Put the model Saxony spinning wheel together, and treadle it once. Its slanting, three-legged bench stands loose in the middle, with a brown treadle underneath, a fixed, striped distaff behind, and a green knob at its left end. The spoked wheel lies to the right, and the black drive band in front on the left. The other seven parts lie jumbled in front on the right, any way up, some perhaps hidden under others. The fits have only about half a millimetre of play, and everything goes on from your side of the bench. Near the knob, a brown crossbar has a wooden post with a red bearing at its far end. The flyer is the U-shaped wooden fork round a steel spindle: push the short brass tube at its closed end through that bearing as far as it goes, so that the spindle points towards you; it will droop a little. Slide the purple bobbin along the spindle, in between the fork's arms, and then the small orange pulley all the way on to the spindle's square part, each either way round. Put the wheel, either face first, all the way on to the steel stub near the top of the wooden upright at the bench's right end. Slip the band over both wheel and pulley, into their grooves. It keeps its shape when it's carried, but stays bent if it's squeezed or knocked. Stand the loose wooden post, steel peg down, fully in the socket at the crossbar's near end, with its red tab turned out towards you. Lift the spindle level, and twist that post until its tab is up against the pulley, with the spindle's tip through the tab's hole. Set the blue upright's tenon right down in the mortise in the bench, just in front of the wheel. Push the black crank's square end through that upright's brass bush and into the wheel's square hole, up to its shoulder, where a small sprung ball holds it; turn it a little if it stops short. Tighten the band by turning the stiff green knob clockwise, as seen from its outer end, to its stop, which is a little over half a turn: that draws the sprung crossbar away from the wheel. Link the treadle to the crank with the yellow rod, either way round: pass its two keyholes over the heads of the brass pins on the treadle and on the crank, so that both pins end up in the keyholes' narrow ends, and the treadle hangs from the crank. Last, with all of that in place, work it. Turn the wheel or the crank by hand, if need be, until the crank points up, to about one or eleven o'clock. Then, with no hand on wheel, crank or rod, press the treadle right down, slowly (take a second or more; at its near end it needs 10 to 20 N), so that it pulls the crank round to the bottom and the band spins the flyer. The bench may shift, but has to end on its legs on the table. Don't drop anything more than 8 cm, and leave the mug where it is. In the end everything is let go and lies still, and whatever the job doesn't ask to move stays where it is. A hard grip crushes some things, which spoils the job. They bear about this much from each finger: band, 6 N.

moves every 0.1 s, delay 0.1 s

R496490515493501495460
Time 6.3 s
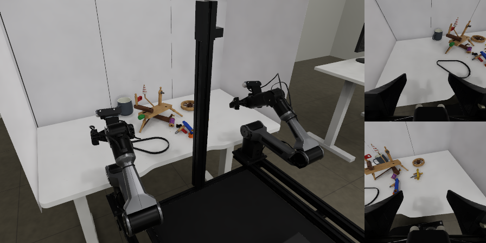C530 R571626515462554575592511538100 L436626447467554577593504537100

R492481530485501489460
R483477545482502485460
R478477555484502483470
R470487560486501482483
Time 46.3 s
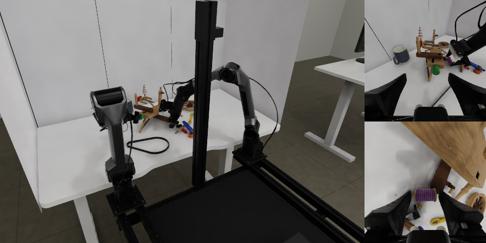C530 R488667542475590536509465593062 L441638511528541587595501469100

hold
hold
hold
hold
R500499500500500500471
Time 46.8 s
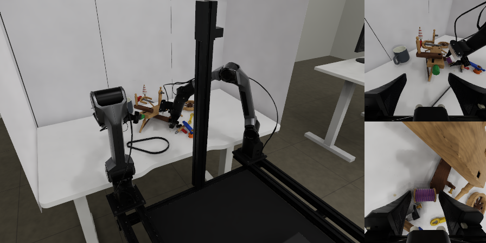C530 R488668542476590536509465593062 L441638511528541587595501469100

R500499500500500500471
R500499500500500500483
R500499500500499500489
R500499500500499500489
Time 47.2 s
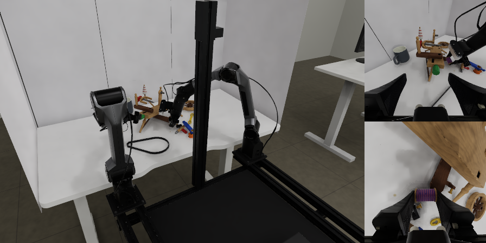C530 R488668542476590536509465593045 L441638511528541587595501469100

R500499500500500500489
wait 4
R501491496
R502483493499500499490
R510481497497498496490
R516481502495497494490
R521488506492494492490
R525494511489492490490
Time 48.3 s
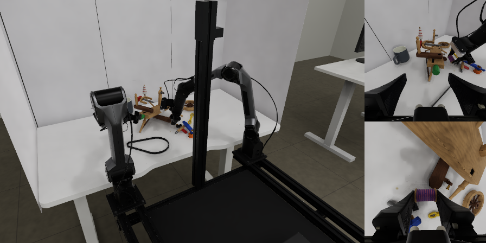C530 R491664542479592532505469595045 L441638511528541587595501469100

R526498512485488492490
R524499511483486495490
R515500506487489497490
R510502504487488500490
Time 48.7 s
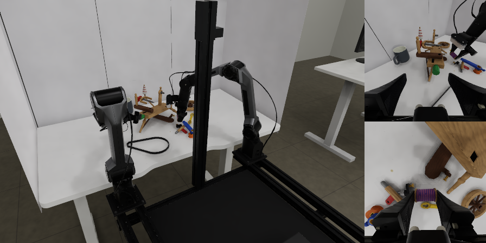C530 R499663546484597515493484598045 L441638511528541587595501469100

R507503504486486503490
R505506504487485505490
R503507504488487507490
R500509501493491505490
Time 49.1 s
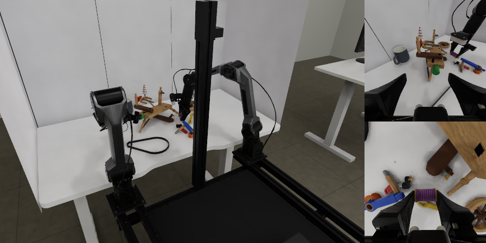C530 R502663548480598501481495598045 L441638511528541587595501469100

R498509499496495503490
R497509498498498501490
R497510498
R498511499
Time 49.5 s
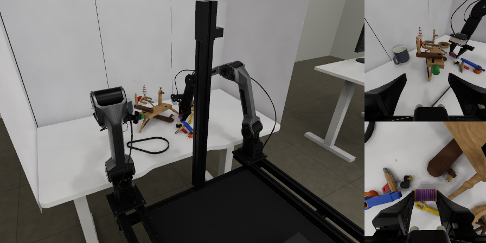C530 R501666549476597494474500597045 L441638511528541587595501469100

R498509499499499501490
R499506498
R500505497
R501504497
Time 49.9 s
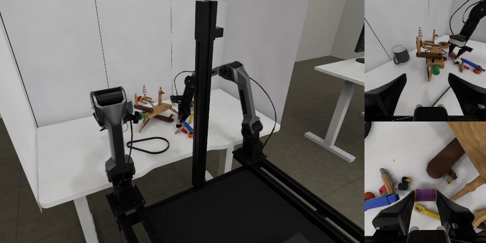C530 R501668549475597494473499596045 L441638511528541587595501469100

R501504498
R501504498
R501503498
R501502499
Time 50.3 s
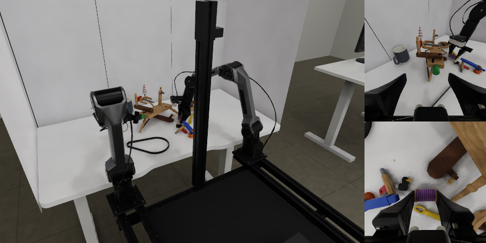C530 R501668549475597493473500596045 L441638511528541587595501469100

hold
hold
hold
R500500500500500500515
R500500500500500500515
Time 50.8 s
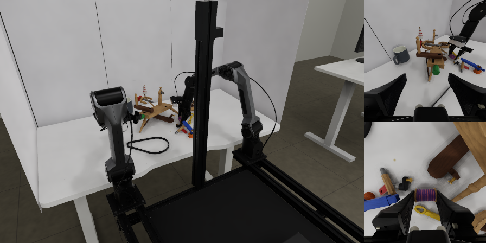C530 R501668549475597493474501596046 L441638511528541587595501469100

R500500500500500500510
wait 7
R501491500
R503482500
R504478499500506498500
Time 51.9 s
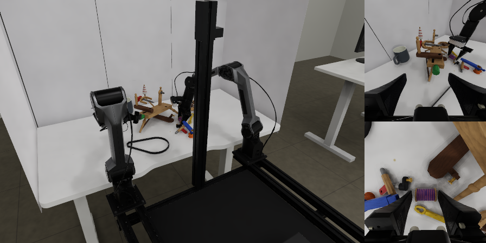C530 R501668548475597492474501596058 L441638511528541587595501469100

R504473500501511498500
R503474502503519497478
R504477503505523497478
R503481502506529498489
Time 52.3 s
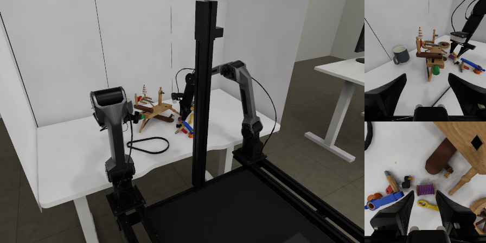C530 R502663549477597496487501599043 L441638511528541587595501469100

R503485502507533499500
R502489501507534500500
R501491502508534501500
R499491501508533503500
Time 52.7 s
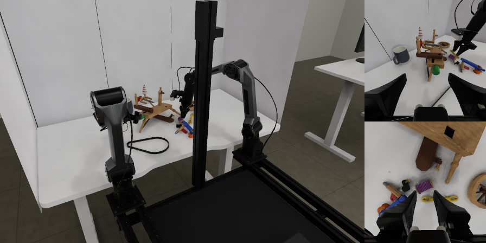C530 R504660549482598509522495597037 L441638511528541587595501469100

R498492500509532505500
R497493499509530506500
R496494498510529507500
R496494497509528509500
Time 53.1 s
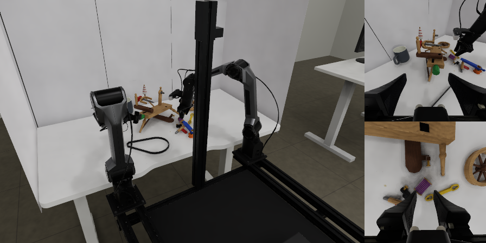C530 R504660548486596523555488583037 L441638511528541587595501469100

R496494497509527510500
R496495497509526511500
R496496497509526512500
R497497496508525514500
